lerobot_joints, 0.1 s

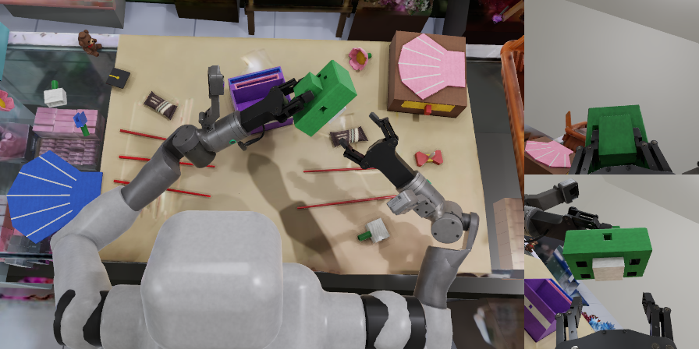R joints -25 22 28 -120 18 -31 50, 359 -221 220, 64 71 29, 40 -63 66, 72. L joints -32 28 47 -107 -79 2 -19, 416 -112 279, 31 -85 42, -89 -9 45, 38. Camera 2 -45 1040, 31 1 -95, 2 -100 -1
{"right_j1.pos": -24.7, "right_j2.pos": 21.8, "right_j3.pos": 27.6, "right_j4.pos": -119.6, "right_j5.pos": 18.2, "right_j6.pos": -31.2, "right_j7.pos": 49.7, "right_grip.pos": 100, "left_j1.pos": -31.9, "left_j2.pos": 27.7, "left_j3.pos": 47.4, "left_j4.pos": -106.6, "left_j5.pos": -79.5, "left_j6.pos": 1.8, "left_j7.pos": -18.9, "left_grip.pos": 53}

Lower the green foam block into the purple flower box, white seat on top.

{"right_j1.pos": -23.2, "right_j2.pos": 22.0, "right_j3.pos": 26.1, "right_j4.pos": -120.3, "right_j5.pos": 17.1, "right_j6.pos": -29.6, "right_j7.pos": 48.8, "right_grip.pos": 85, "left_j1.pos": -31.9, "left_j2.pos": 27.7, "left_j3.pos": 47.4, "left_j4.pos": -106.6, "left_j5.pos": -79.5, "left_j6.pos": 1.8, "left_j7.pos": -18.9, "left_grip.pos": 34}
